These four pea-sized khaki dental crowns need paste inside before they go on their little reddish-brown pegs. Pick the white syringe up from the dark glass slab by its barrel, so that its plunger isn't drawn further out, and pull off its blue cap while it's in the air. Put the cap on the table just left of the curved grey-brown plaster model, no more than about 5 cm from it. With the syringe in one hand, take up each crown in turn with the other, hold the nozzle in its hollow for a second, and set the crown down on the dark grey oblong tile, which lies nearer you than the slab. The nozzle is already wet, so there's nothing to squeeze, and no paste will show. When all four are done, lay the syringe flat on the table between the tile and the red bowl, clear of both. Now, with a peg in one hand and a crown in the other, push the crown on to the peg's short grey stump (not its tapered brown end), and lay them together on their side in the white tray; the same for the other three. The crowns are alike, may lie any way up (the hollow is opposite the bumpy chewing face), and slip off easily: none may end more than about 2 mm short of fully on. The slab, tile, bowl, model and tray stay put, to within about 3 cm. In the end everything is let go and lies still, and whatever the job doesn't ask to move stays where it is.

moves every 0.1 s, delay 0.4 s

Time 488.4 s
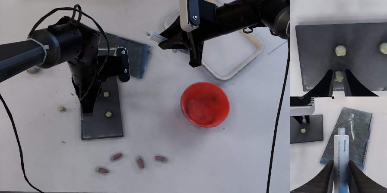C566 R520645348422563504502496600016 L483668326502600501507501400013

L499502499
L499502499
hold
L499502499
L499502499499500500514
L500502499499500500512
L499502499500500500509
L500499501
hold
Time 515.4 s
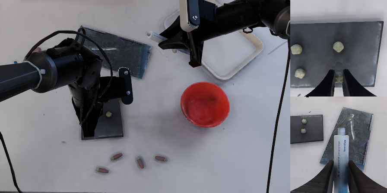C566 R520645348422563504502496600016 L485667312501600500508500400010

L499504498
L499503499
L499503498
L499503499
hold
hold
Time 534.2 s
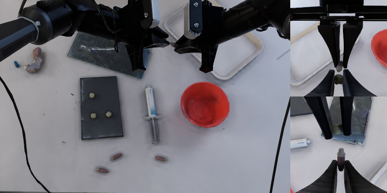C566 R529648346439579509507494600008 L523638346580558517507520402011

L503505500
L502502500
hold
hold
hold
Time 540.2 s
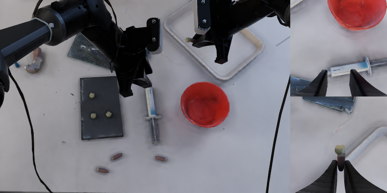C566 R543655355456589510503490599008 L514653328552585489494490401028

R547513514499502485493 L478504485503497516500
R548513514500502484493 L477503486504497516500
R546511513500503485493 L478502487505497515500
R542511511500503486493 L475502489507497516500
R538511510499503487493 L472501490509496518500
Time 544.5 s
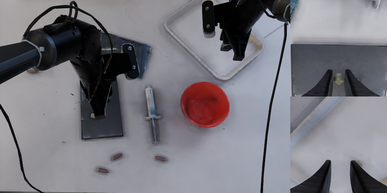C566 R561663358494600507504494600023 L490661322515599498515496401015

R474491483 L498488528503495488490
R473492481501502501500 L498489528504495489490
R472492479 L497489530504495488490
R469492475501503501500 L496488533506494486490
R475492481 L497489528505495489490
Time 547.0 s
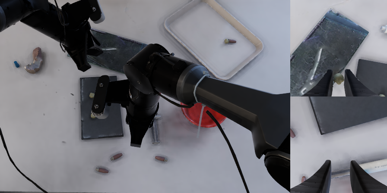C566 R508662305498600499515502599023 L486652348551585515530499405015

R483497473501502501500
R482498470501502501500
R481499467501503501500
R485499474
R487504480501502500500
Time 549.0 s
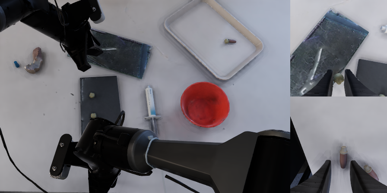C566 R492672279501600499522500598023 L486652348551585515530499405015

R500500501500500501477
R500500501500500501477
R501500500500500500490
R501500500500500500493
R501500500500500500493
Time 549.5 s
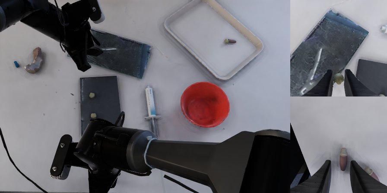C566 R492673279501600500521500598010 L486652348551585515530499405015

R501500500500500500493
R501487500
R501474500
R505471513497499502493
R507472527494498505493
R506478531493498507493
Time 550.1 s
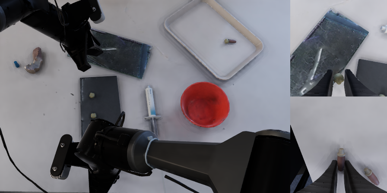C566 R492673279500600500521500598008 L486652348551585515530499405015

R507483535493497509493
R508485536494497510493
R509485540494496512493
R510484542495496513493
R511484542497496514493
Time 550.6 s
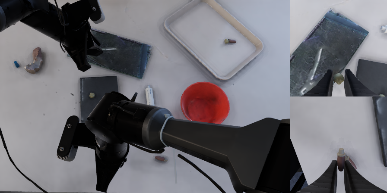C566 R495666286497600494520506598008 L486652348551585515530499405015

R512485541498496514493
R514485540499496514493
R514485540501497514493
R515485539501497514493
R517485539503497514493 L503498500501502498490
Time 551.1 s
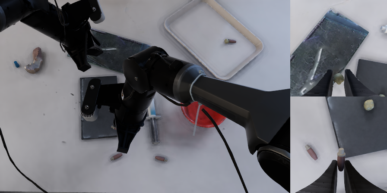C566 R500663302482597487515516598008 L486652348551585515530499405015

R519485538504497514493 L506495499503504496490
R520486537505498513493 L508493499504506494490
R521486537506498513493 L518490497505507492490
R522485536508498512493 L527488495506508490490
R522484535508498512493 L533487493507509489490
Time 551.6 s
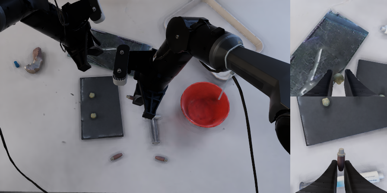C566 R509658320463592489510515598008 L486652348552584515528500404015

R523484534509499511493 L539486492507510489490
R524484533509499510493 L543485492508509489490
R524484531510499510493 L544485493508509489490
R516488522507499507493 L532490496506506492490
R512489517506499506493 L531491497505505493490
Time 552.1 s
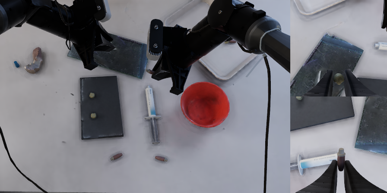C566 R518654333451587497508508599008 L494647348563576517520505402015

R509490513505499505493 L530492498505504493490
R509490513504499505493 L531492497505504493490
R508491512504499504493 L528493497505503494490
R506492510503499504493 L523495498504503496490
R502493506502499503493 L515498499502502498490
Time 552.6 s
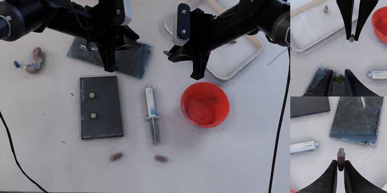C566 R526651342444582506508498600008 L509641346574565517511513401015

R500493504501499503493 L512501500501501498490
R498494503 L512504500
R498494503 L512505500
R498494502 L512505500501501499490
R499494502 L511505500
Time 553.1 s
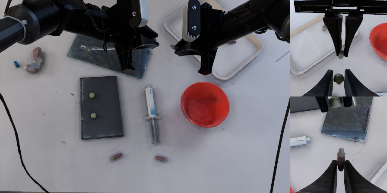C566 R530650346441580510508494599008 L518638345579559518508518402015

R499495502 L511505500
R499497501 L511504500
L508503499
L505503499
L503503499
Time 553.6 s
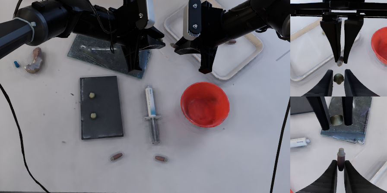C566 R529649346440580510508494600008 L521639346580558518508519402015

L503503499
L503503499
L503503499
L502503499
hold
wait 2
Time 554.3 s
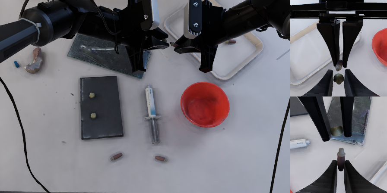C566 R529648346440579509507494600008 L523640346580558518507520402015

hold
L502501501
L504502501500501499490
L505503501
L505504501
L504502500
L502501499
hold
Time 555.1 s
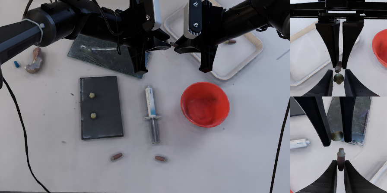C566 R529648346440579509507494600008 L524641346580558517508519402015

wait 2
L502501500501502501490
L503502500
L503503500
L502503499
L502503500
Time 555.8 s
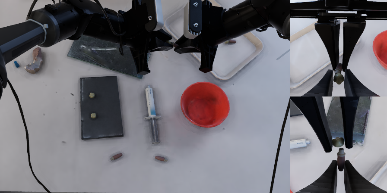C566 R529648346440579509507494600008 L526641346580557517508518402015

L501502501
L501502501
L500502501
L500501501
L500501501501501500490
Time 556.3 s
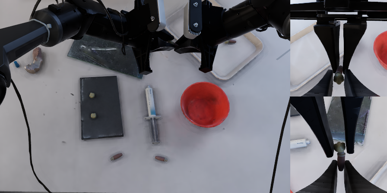C566 R529648346440579509507494600008 L527642347580557517507519402015

L501502501498504500490
L501502501496507501490
L501501500493510501490
R498500499 L500502497492511501490
R498500498 L499502497494508501490
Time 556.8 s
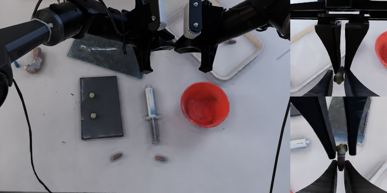C566 R530648347440579510508494600008 L527642347581557516506519402015

R497500498 L498502497496504501490
R498500498 L498502498498502501490
R498500499 L498502498
R498500499 L498502498
L498502498
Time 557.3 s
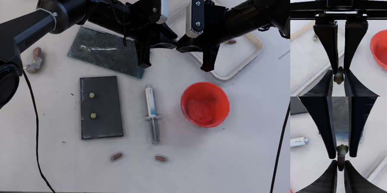C566 R530648347440579510509494599008 L529643348581558504496513401015

L498502498
L499501499
hold
hold
hold
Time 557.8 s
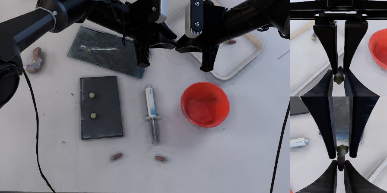C566 R530648347440579510508494599008 L528643348581558503495512401015

L500500500500500500515
L500500500500500500515
L489492499500500500511
L477483499
R503500501 L472491489497501507500
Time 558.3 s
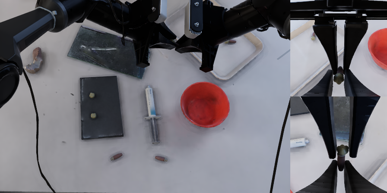C566 R530648347440579510508494599008 L528643348581558503495512401017

R502500501 L470500482495501512500
R513507504500500495493 L472514475493500518500
R524513508500499490493 L473522471492500521500
R523512508500499491493 L482516478494500515500
R531516509499500488493 L484512482496500513500
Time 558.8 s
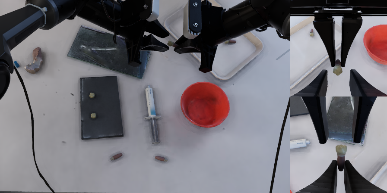C566 R529648346440579509507494600008 L521642346578563500493508401028

R537517510498500486493 L484509483497499513500
R544520513498500484493 L481511482497499514500
R534515510499501488493 L486507486498499510500
R535514509499501488493 L485506488499499510500
R538514510499501486493 L482506488499499512500
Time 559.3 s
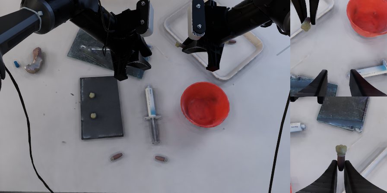C566 R536652349448585508504493600008 L514649338563578494493498400028

R545515512499501484493 L479508486499498514500
R537512509499501487493 L484505489500499511500
R538511509499502487493 L483505490500499511500
R541510510499502486493 L480504491501498512500
R547511511500502484493 L476505489501498514500
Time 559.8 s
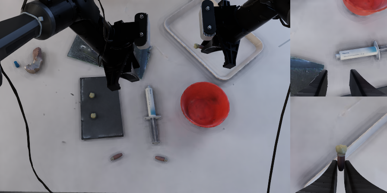C566 R551659353466594507501493600008 L506654332547588491495493400028

R539509509500502487493 L482503491501498511500
R539509508500502487493 L477503492502498513500
R542509510500503486493 L471504491503497516500
R536507508500503488493 L475502492503498514500
R525511506500502492493 L472501493505497516500
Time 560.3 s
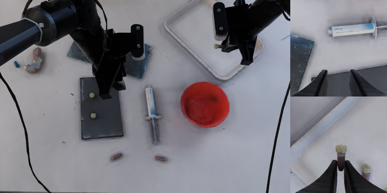C566 R564662356481598506500494600008 L500657329533594491499491400028

R512514503500502496493 L468500495506497517500
R506512503 L476499496505497513500
R501515503 L482502498505498509500
R497519503 L487506499504499506500
R497516502 L492504500503500504500
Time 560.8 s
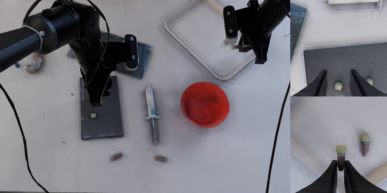C566 R575666358495600505500495600008 L490660326513599495504495400028

R499511501 L496507502503500502500
R501505501 L500510502
R502503502 L500513502
R502503502 L500511501
R502503501 L500510501
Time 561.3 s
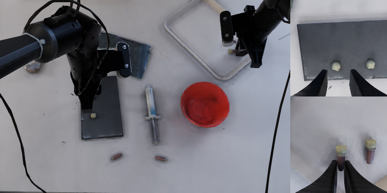C566 R574671358495600505502496600008 L483662325500600498507498400028

R502503501 L500509501
R502503500 L501510501
L501511501
L500511501
L500509500
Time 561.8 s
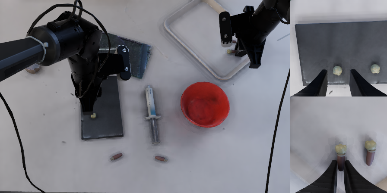C566 R574672359495600505502495600008 L483665325500600499507499400028

L500505500
L501503501
L501502501
L501502501
hold
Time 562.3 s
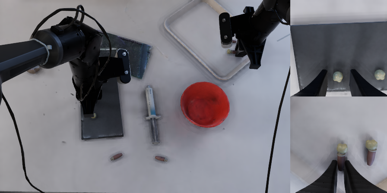C566 R575672359496600506502495600008 L483669325500600499507499400028

hold
hold
hold
hold
hold
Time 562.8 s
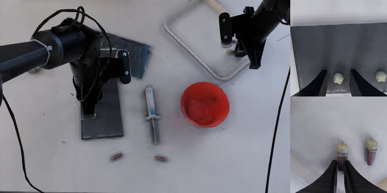C566 R575672359496600505502495600008 L483669325500600500507500400028

R497500500
R496501500
R495501500500500501493
R494501500
R495501500499500501514 L500499500500500500479
R495501500500499501510 L500500500500500500479
R495501500500500501507 L500500500500500500491
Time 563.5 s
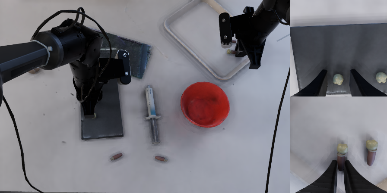C566 R575672359496600505502495600008 L483669325500600500507500400028

R496501500 L499500500500500500495
R496501499 L500500500500500500495
R497501500 L500500500500500500495
R497487498 L500488500
R497472497 L500475500
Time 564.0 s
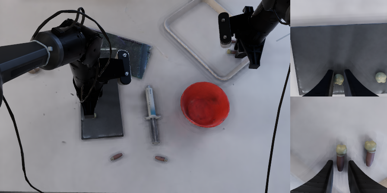C566 R574672359496600506502494600018 L483669325500600500507500400013

R486465493501501501506 L502472502500499495490
R478461490503502501506 L506473505499499490490
R474464489504503501500 L507479506499499488490
R470474483502503501500 L508483507499498487490
R468481479501504501500 L509484508499497486490
R466484477502504501500 L511485509499497485490
R475486484502503501500 L509487508500498488490
R477487484503503501500 L509487508501498488490
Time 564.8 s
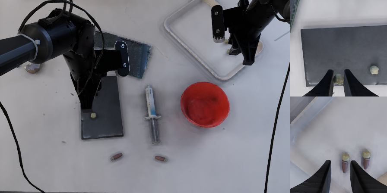C566 R566663356495600507503493600023 L484662326508600500507499400013

R475487482503504501500 L510486510502498487490
R471487478503504501500 L511485511502497485490
R477488484503503501500 L508488508502497488490
R479489482503503501500 L508488508502497488490
R478490479503504501500 L508488508502497487490
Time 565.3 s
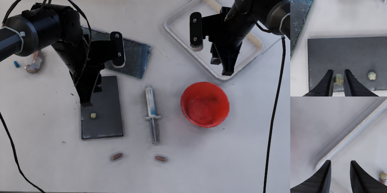C566 R553659346495600506507495600023 L487659327523597498509495400013

R475490475502504501500 L509486509503497486490
R480490482502503501500 L507488508503498489490
R481491480502503501500 L507489507503498491490
R481492476502503501500 L506490507502498492490
R478493471502504501500 L506489507502497491490
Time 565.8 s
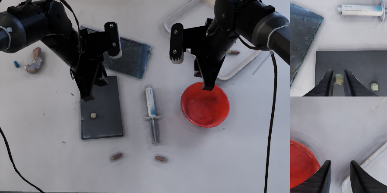C566 R542658336494600506511495599023 L490656330539592500511495401013

R483493479502503501500 L504490506502498493490
R485494478502503501500 L502492505502498495490
R485495475502503501500 L501493504501498497490
R483497469501504501500 L500494503
R486496477501503501500 L500494503
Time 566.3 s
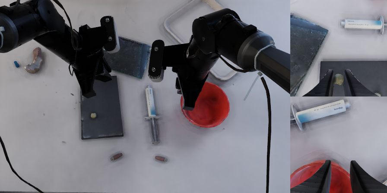C566 R532657324494600505515496599023 L492654332549587503512496401013

R488497477501503500500 L500494503
R488498473501503500500 L501495502
R487500467501504500500 L501497501
R490499475
R493501475501503499500
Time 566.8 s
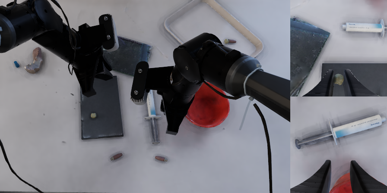C566 R525658312494600503518498598023 L493653332551586504512497401013

R495503472500503498500
R496505468499504498500
R497503477
R498506484501502499500
R498508488
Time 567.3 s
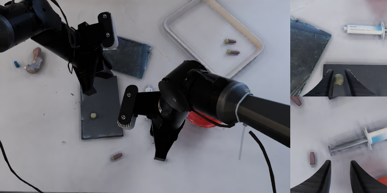C566 R520661299496600501522500597023 L493652333551586504513497401013

R499506493501501500500
R499509498
R500511502
R500513502
R500509502
